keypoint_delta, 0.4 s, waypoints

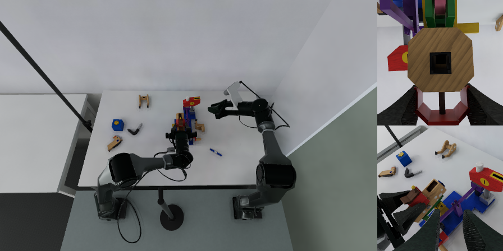R 116 708 495, -75 54 39, 59 27 76, 26. L -27 822 475, -6 32 95, -100 -1 -6, 47. Camera 980, 1 87 50, 100 -1 0

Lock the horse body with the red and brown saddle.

R500500500503501504497498497 L501512503542500502450499498
